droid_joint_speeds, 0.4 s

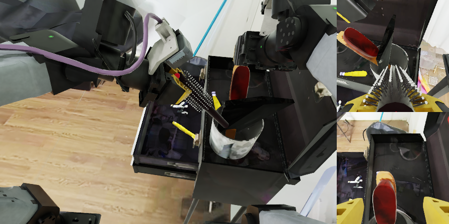R joints 5 68 67 -43 7 6, 338 -223 268, 73 -7 -68, -9 -100 0, 58. L joints -36 72 59 -23 39 25, 229 -60 264, 15 -88 -46, -99 -17 -1, 13. Camera -81 -46 571, 62 4 -78, 6 -100 0

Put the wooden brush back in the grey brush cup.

[0.00, 0.00, 0.01, -0.01, 0.00, 0.00, 0.38, -0.20, 0.34, -0.25, 0.66, -0.15, -0.13, 1.00]
